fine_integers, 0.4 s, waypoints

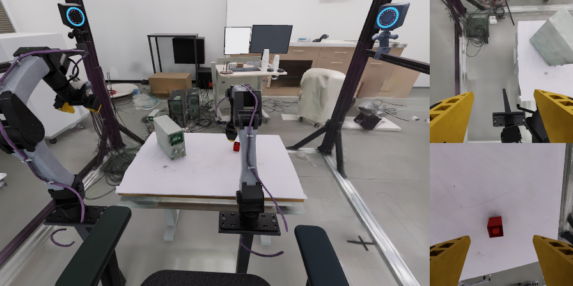R 458 -276 87, 7 -1 -100, 94 -33 7, 93. L 273 350 294, 44 -2 -90, 0 -100 3, 93. Camera -435 -211 612, 84 4 -54, 5 -100 0
45826,-27573,8750,25203,17954,757,9300,27312,35005,29397,30344,83,7066,9300

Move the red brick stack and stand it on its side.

45218,-27357,7216,24210,19740,-689,9300,27311,35004,29398,30344,83,7066,9300
